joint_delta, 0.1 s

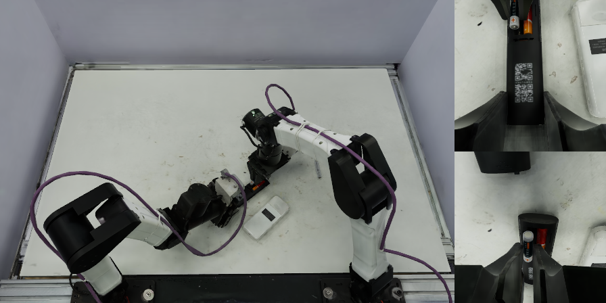R joints 34 118 88 -58 3 86, 308 -63 31, 5 -2 -100, -79 -61 -3, 9. L joints -51 96 23 45 1 0, 237 12 19, 54 -70 -46, -79 -61 0, 40. Camera -153 26 947, 51 0 -86, -1 -100 0

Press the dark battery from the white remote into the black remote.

R499500500499501500491 L501509492459501501480
